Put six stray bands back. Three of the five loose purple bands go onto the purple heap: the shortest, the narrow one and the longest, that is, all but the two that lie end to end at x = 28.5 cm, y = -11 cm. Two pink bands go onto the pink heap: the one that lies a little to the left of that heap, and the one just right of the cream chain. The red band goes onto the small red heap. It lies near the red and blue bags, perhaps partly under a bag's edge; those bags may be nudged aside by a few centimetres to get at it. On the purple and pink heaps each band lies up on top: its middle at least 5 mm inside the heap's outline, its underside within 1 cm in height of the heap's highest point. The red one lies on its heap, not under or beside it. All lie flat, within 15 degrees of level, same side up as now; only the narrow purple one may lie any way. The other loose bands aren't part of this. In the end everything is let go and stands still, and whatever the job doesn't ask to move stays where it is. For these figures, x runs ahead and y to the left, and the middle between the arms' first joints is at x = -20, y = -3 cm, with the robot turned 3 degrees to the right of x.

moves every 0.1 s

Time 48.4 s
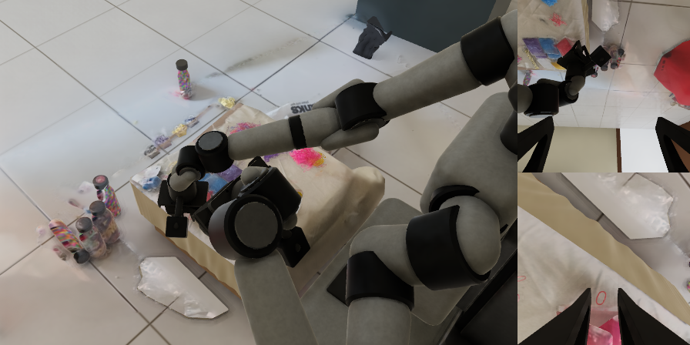C551 R460728399500600500400500503023e546646404 L487650352457583537437502423089e527647267

R503506504
R501504502
R501503500
hold
hold
R500502501
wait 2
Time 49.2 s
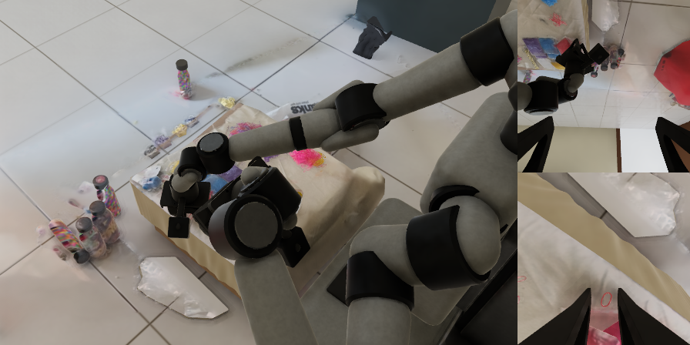C551 R461730400501600501400501504023e546646404 L487650352457583537437502423089e527647267

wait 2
R500500500
R500499501
R500498502
R502499502
R502500502
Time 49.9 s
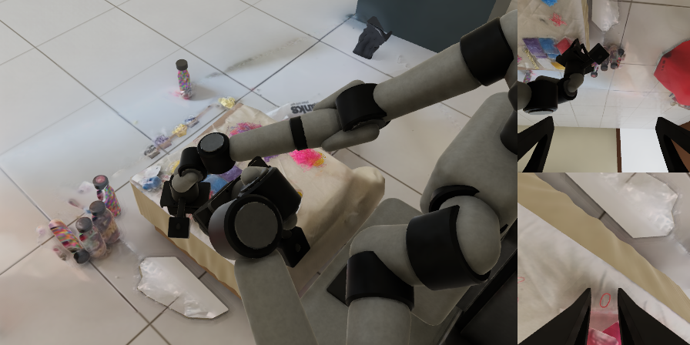C551 R461730400500600500400500503023e546647404 L487650352457583537437502423089e527647267

R502501502
R501502502
hold
R501501502500500500495e503505502
R501501501500500500495e503506503
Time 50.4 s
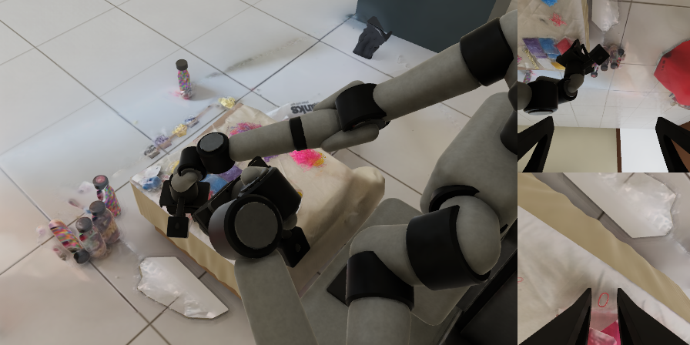C551 R460730400499600500400499504020e546647404 L487650352457583537437502423089e527647267

R502502502500500500495
R502501501500500499495
R502501501500500499495
R501500501500500499495
R501500501500500500495
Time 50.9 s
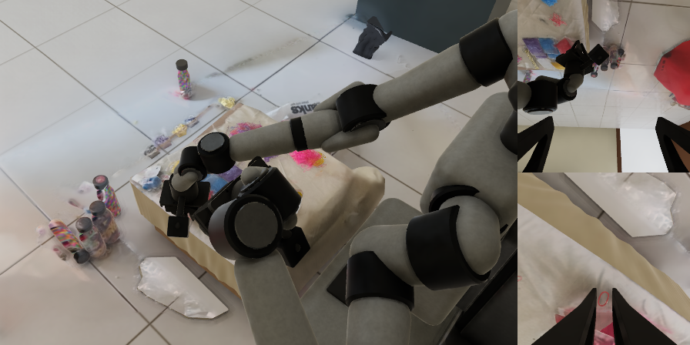C551 R460730400500600500400500504012e547648404 L487650352457583537437502423089e527647267

R501500500500500500495
R502501501500500500495
R500500499500500500495
R501501500500501500495
R500500499500501500495
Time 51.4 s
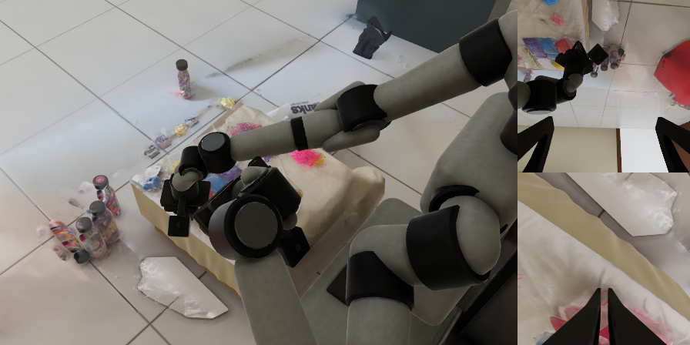C551 R461730400500600500400500504006e547648405 L487650352457583537437502423089e527647267

R499500499500500500495
R499500499500500500495
R500501499500500500508
R500499499
R500496499499499499500
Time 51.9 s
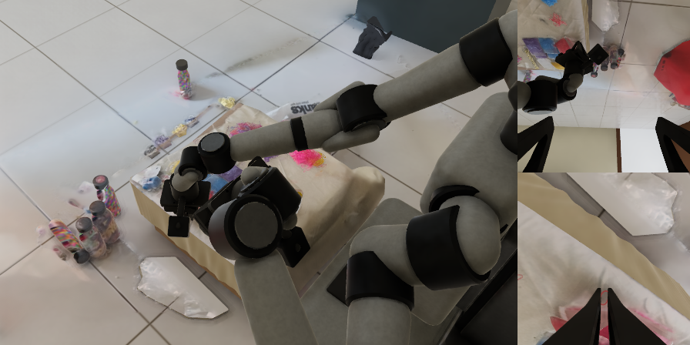C551 R461730400500600501400500504006e547648405 L487650352457583537437502423089e527647267

R502493501
R500488501499500498500
R499485503501489501500
R497481502501478504500
R506476502501473503500
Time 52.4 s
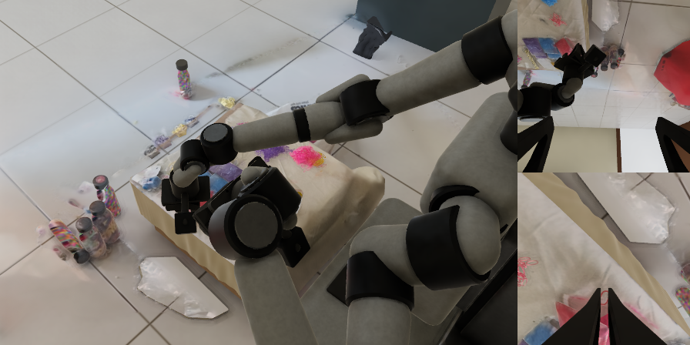C551 R462725399500600499401499484006e550648410 L487650352457583537437502423089e527647267

R516472504502474501500
R534481500502484500500
R548492498502496500500
R547510500e532499533
R536520504e521494521
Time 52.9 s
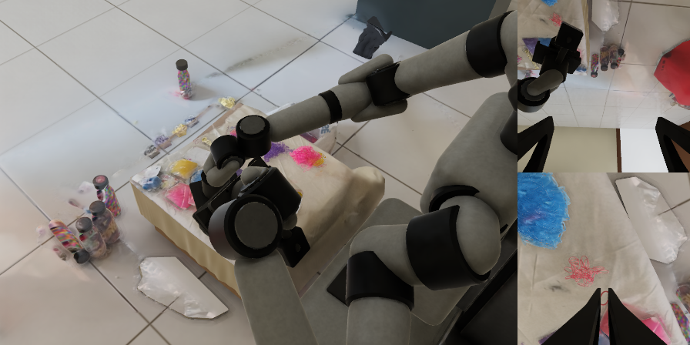C551 R480722396501600500406501466006e564650426 L487650352457583537437502423089e527647267

R514516507
R500510502
R496509499
R498509499500499500500
R497505499
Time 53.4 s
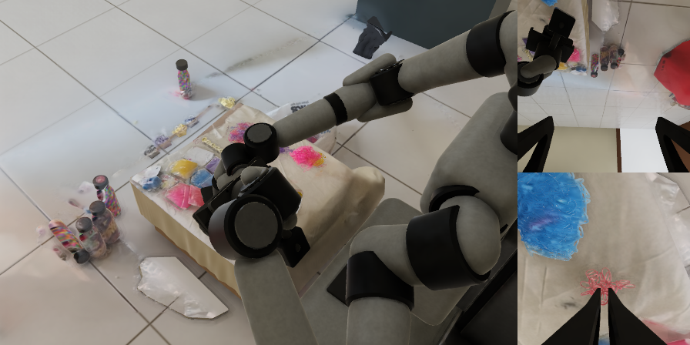C551 R483728398502600500405502468006e566651428 L487650352457583537437502423089e527647267

R495501498
R494499498e496494499
R495498499e496494499
R496497499
R496497499
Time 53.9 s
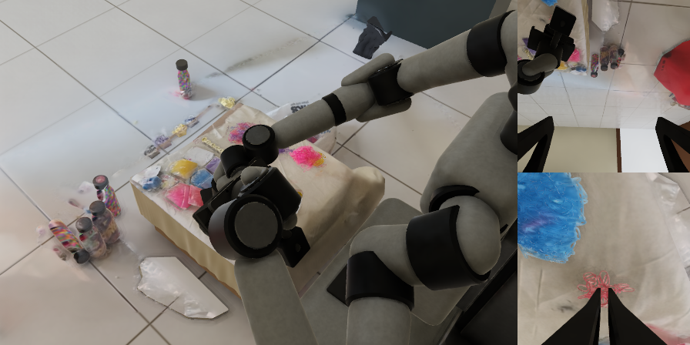C551 R483729398501600501406502467006e565650427 L487650352457583537437502423089e527647267

R496497498
R496497498
R497498499
R498499500
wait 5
R503499497
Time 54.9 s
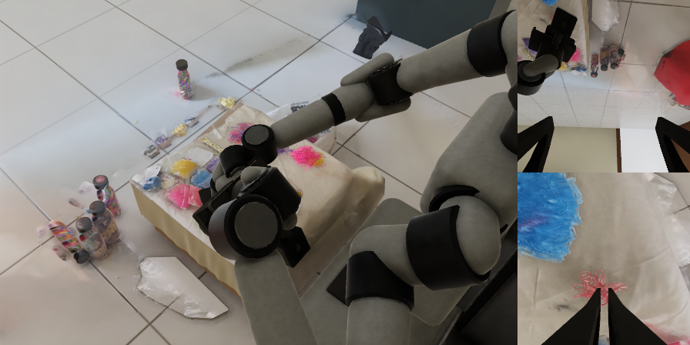C551 R482728397501600501406501467006e564650427 L487650352457583537437502423089e527647267

R506499495
R506499496
R504501502
R503502505500502499514
R502501503500501499509
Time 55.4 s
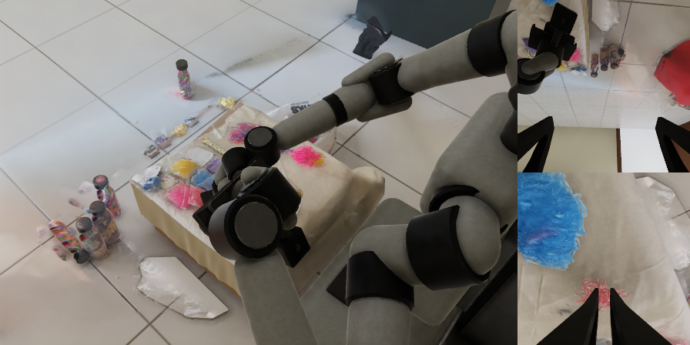C551 R483728395500600500406500465010e565650427 L487650352457583537437502423089e527647267

R502501503500501500505
R502500502
R501501502
hold
R500495500
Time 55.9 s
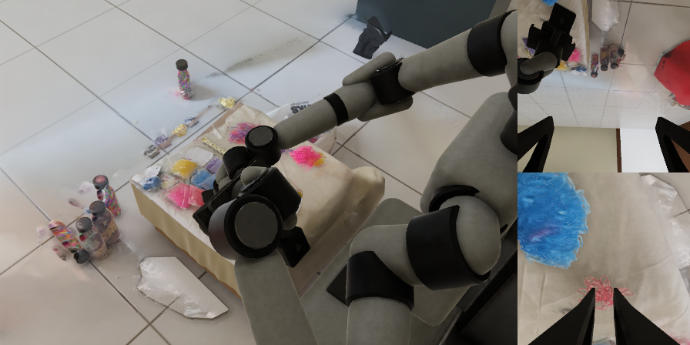C551 R484728396500600500406500466015e566649428 L487650352457583537437502423089e527647267

R500489499
R503478501500500500514
R507471503501501499514
R509473505501501499509e505478513
R510478506e506478512
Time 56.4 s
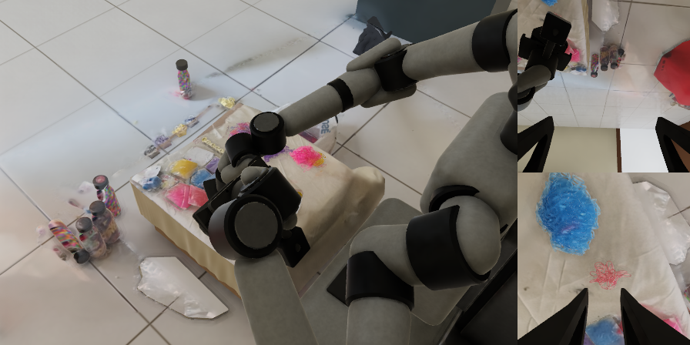C551 R486717395501600499406500466028e567644432 L487650352457583537437502423089e527647267

R509486507
R507491505
R506496503
R505497501
R503498501e500491502
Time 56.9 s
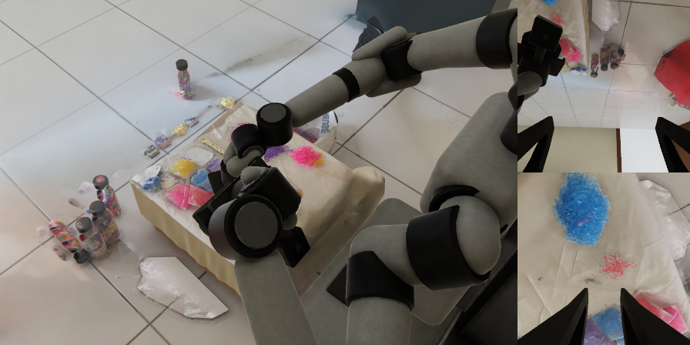C551 R488713396500600500406500467028e569641435 L487650352457583537437502423089e527647267

R502500501e499491501
R499499502
R499500503
hold
hold
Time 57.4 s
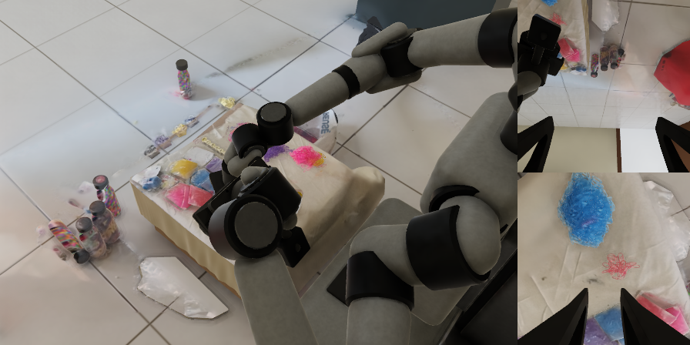C551 R489713396501600500406501466028e569638435 L487650352457583537437502423089e527647267

hold
hold
hold
hold
hold
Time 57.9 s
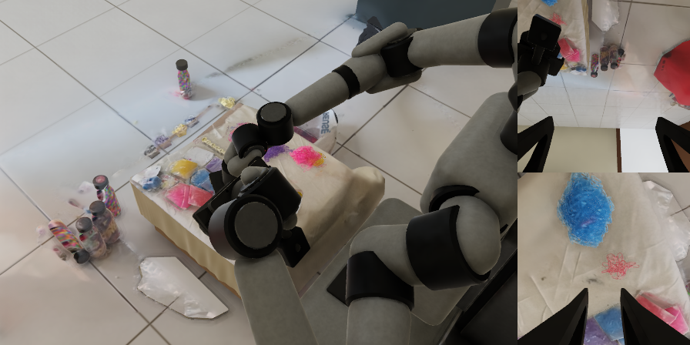C551 R489713396500600500406500466028e569638435 L487650352457583537437502423089e527647267

hold
hold
hold
hold
hold
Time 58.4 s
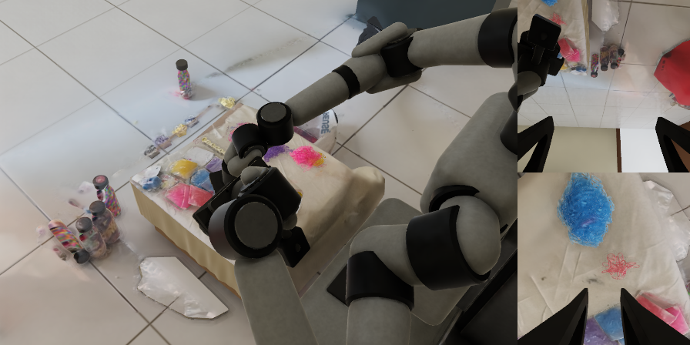C551 R489713396500600500406500466028e569638435 L487650352457583537437502423089e527647267

done
